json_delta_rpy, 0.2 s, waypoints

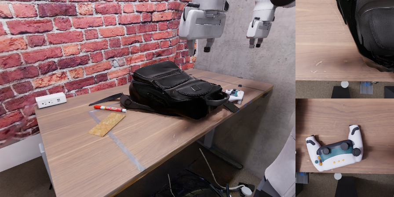R 329 -242 309, -2 1 -100, 1 -100 -1, 78. L 333 249 321, 3 -1 -100, 3 -100 1, 78. Camera 36 715 377, 71 -58 -40, -63 -77 0

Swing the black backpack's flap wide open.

{"right": {"position": {"x": 8.5, "y": 16.0, "z": -11.5}, "rotation": {"roll": 4.6, "pitch": 0.4, "yaw": 0.4}}, "left": {"position": {"x": 7.5, "y": 1.1, "z": -11.5}, "rotation": {"roll": -5.3, "pitch": 1.1, "yaw": 1.1}}}
